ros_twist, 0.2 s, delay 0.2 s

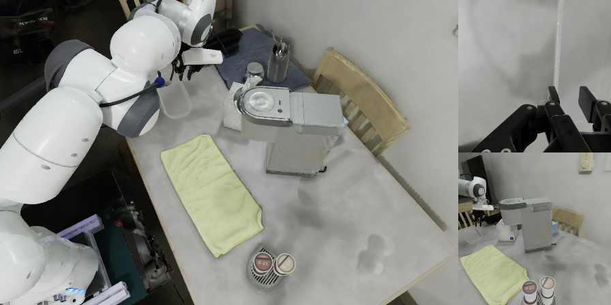R 570 456 85, -26 10 -96, -95 16 28, 29. Camera 291 -336 888, 27 44 -86, 86 -51 0

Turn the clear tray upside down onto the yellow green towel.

twist: {linear: {x: -0.002, y: 0.001, z: -0.001}, angular: {x: 0.00, y: -0.01, z: 0.01}}
gripper: {position: 0.030}
